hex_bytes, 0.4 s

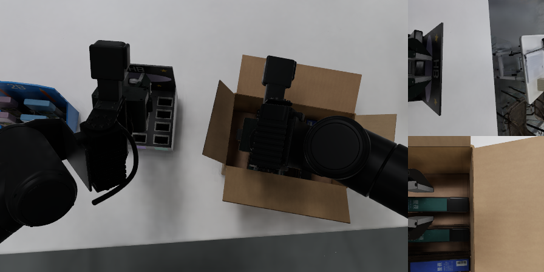R 107 739 169, 4 98 19, 98 0 -19, 35. L -119 658 255, 5 70 71, 100 0 -8, 23. Camera 803, 0 97 24, 100 0 0

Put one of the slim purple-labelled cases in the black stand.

7EF7FD832806806808E7E7C37FD8387DA80A7FFA5E
